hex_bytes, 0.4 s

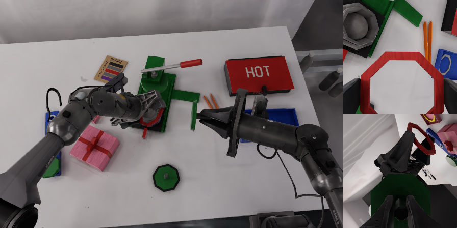R 80 570 259, -90 24 37, -6 76 -64, 12. L -64 673 325, 49 82 30, 79 -56 25, 81. Camera 860, 0 91 42, 100 0 0

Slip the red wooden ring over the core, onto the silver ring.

800800800800800800FFF8AC7179749DF92CB06547
